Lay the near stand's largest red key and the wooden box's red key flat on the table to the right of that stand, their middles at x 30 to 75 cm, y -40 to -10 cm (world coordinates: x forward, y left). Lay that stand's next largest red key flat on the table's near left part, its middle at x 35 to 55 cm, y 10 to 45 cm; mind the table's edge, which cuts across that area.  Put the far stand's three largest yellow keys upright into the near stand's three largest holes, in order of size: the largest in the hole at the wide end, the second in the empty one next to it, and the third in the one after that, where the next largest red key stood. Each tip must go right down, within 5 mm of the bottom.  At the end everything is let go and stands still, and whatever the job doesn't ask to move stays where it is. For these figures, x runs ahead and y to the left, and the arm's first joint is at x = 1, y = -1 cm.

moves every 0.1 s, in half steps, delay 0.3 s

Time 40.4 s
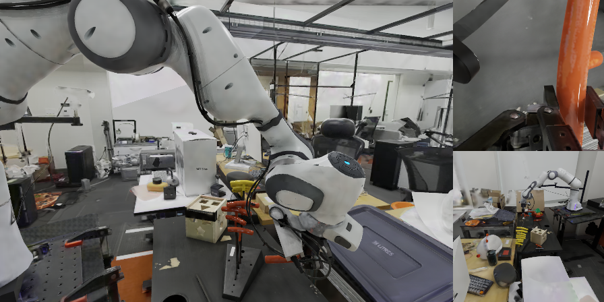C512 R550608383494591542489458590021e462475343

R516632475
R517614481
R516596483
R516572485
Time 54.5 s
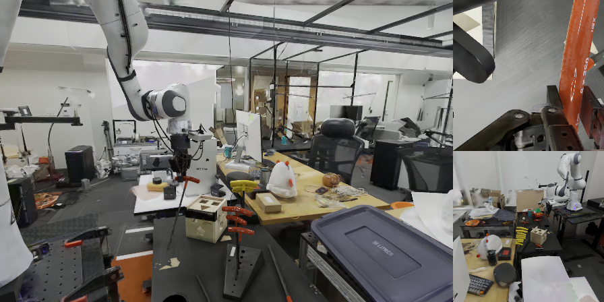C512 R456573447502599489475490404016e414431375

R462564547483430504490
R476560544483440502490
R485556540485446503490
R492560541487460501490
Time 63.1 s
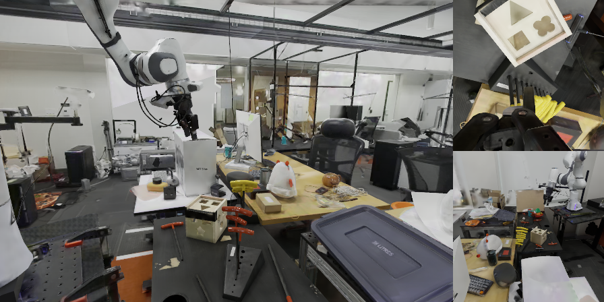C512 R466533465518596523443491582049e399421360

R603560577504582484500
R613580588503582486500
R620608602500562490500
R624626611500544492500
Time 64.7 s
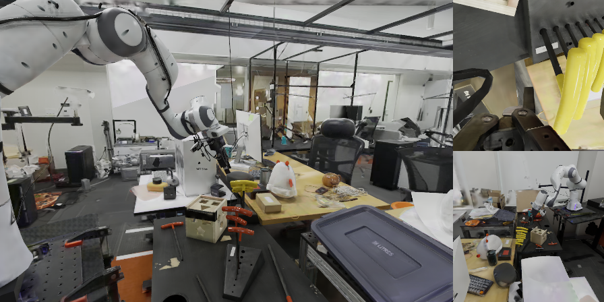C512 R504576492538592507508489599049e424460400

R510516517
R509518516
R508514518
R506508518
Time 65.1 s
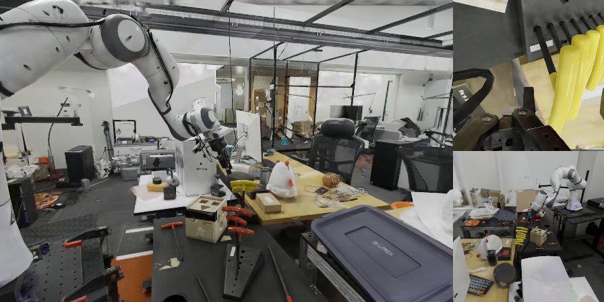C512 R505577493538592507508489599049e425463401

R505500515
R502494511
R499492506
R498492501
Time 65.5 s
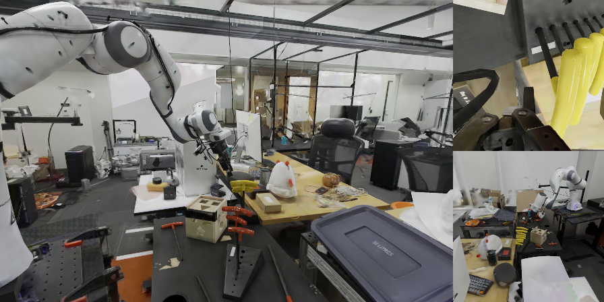C512 R506580494539592506508490599049e425466402

R499496498
R499498496
R499498494
R497498495
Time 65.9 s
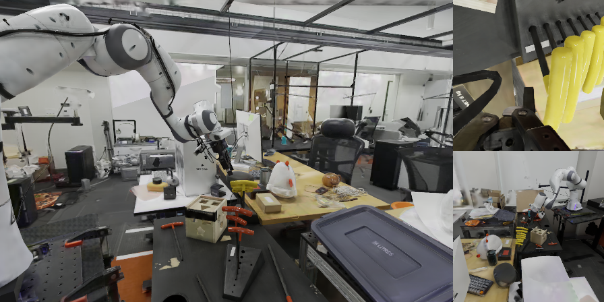C512 R506579496539592507509489599049e425467402

R497498495
R497498497
R497498497
R497498495
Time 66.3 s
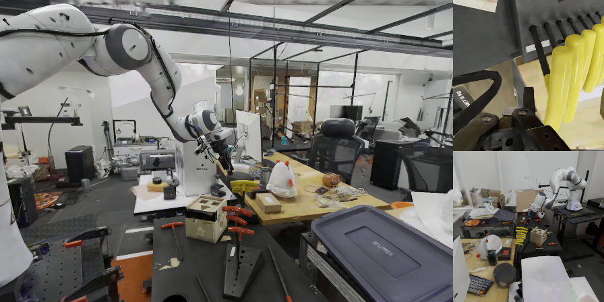C512 R507580496539592507509489599049e426467402

R497498495
R497498495
R500512500
R503524503502502500500
R511542507
R518558510
R525566516
R532568522
R533558528507500497500
R532548530507500497500
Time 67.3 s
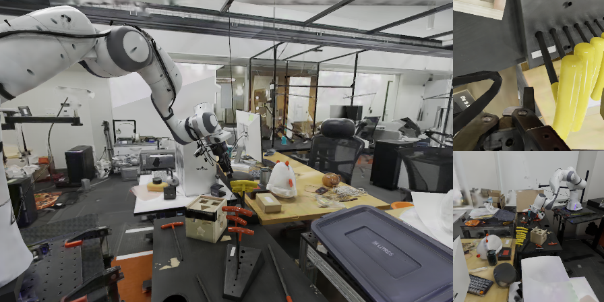C512 R506583495538592505510490599049e426468402

R528532529507498497500
R522520530507498497500
R518512527507496497500
R515508526505496497500
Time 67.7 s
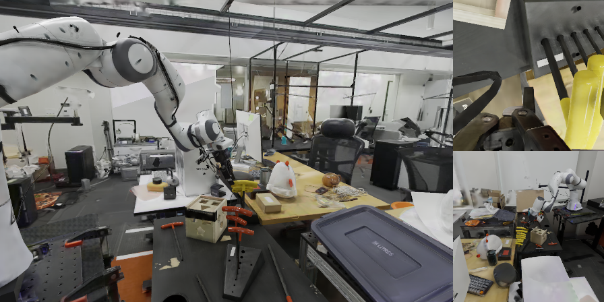C512 R509591494537593504512491599049e428475404

R511508523505496497460
R512510521505496497460
R508512518504496499460
R507510514502496499464
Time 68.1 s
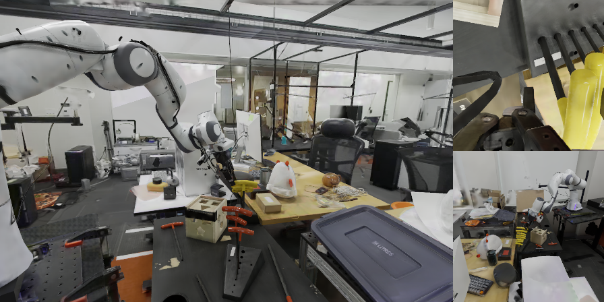C512 R510592495537593505512490599049e429477404

R506506508502498499473
R505500503500498498481
R504500501500498500481
R502500499500500500482
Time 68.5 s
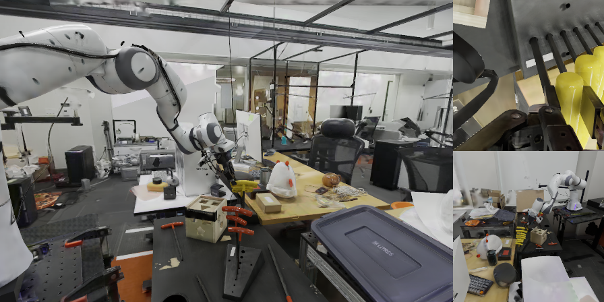C512 R510593497538592507511488599019e429479405

hold
hold
hold
hold
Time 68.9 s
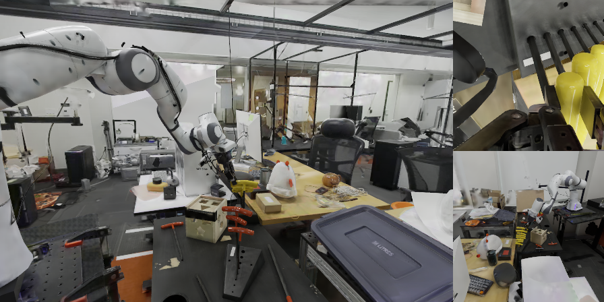C512 R511593498538592507510488599019e429480405

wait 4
R499482498
R495462495
R493430494
R491398494
R480372481
R465358463496498501490
R443346436493498503490
R424340413493496503490
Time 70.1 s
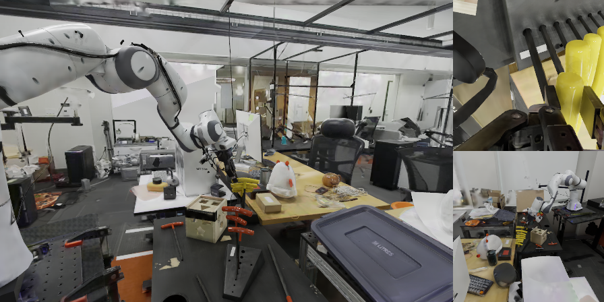C512 R512590499538592508511487599019e429479404

R408336392491494504490
R399332378491492504490
R402330366489478502490
R404334357489466502490
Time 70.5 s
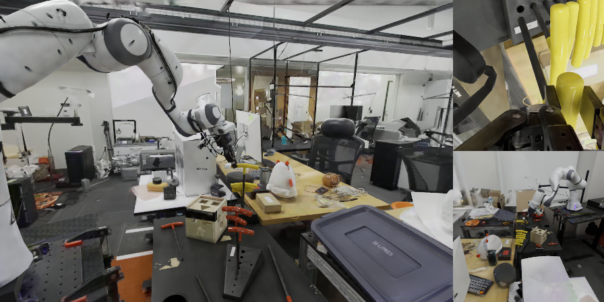C512 R510569497540591511509484598019e425462399

R413344353491450502490
R419354352493440503490
R433372353493428503490
R443394364494424501490
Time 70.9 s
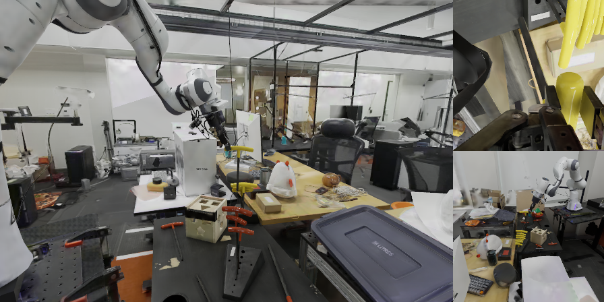C512 R503546485539591513499487599019e418441386

R451426392494438499490
R462448409494438499490
R463470438494450499490
R471474440494442499490
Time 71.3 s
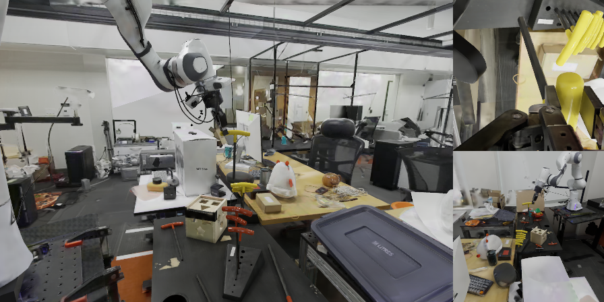C512 R499528468531592523467488594019e411427368

R472478451496454499490
R482478443494442499490
R489478434492428500490
R496486427491414502490
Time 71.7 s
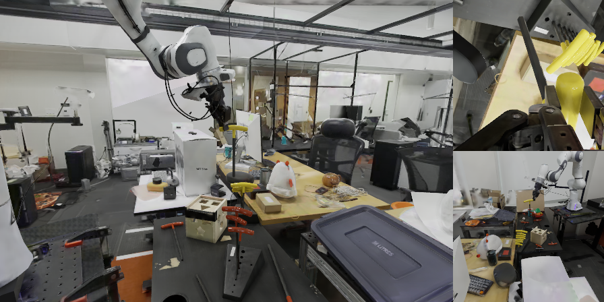C512 R499524460524592529444489582019e407423361

R504492429491408502490
R512498439491406504490
R518506449491404504490
R526522461493404504490
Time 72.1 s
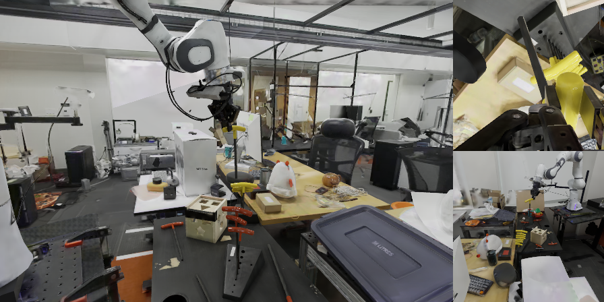C512 R502524451514593534419491558019e408423358

R534534469494404507490
R539546472494404507490
R545550475494404507490
R547556476492404506490
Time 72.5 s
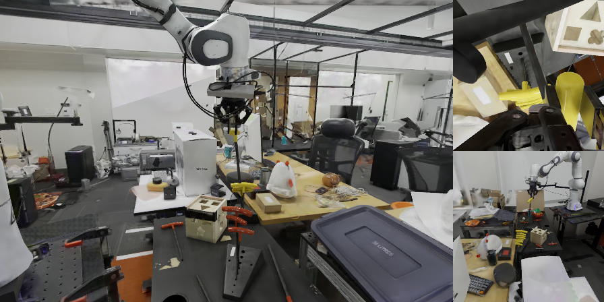C512 R507526441498595532401493516019e414425358

R549558474490404506490
R549564474490404506490
R551566477493404504490
R551572477493404504490
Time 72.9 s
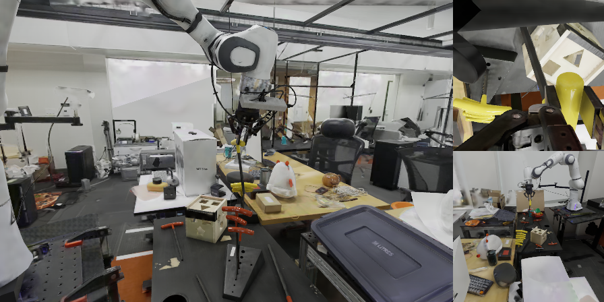C512 R514536435482595526405491469019e427433361

R551574477493404504490
R546578478493406504490
R544580479495408505490
R535576481495416505490
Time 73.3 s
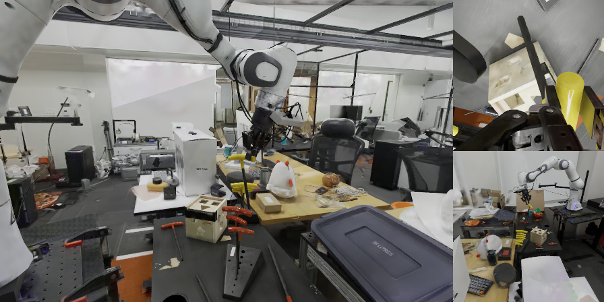C512 R521549430473596512430489429019e441446366

R527570482495424503490
R516558485495436503490
R507546487495444503490
R500526490496456501490
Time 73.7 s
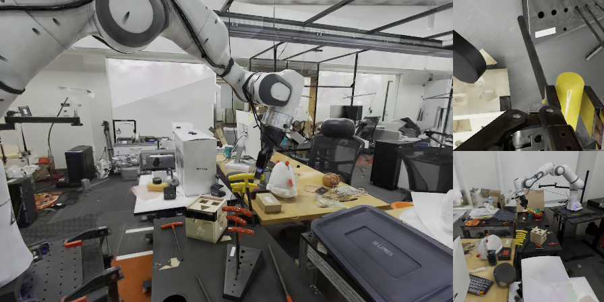C512 R528564427470595498468488406019e450461370

R497512493494466501490
R499494496494478501490
R500484500494486499490
R498478500496490499490
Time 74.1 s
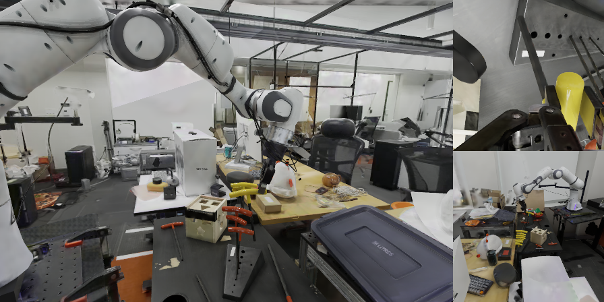C512 R529575425471595490494488401019e453470373

R497476497496492499490
R497476497494494499490
R497476497494496499490
R494478499496496501490
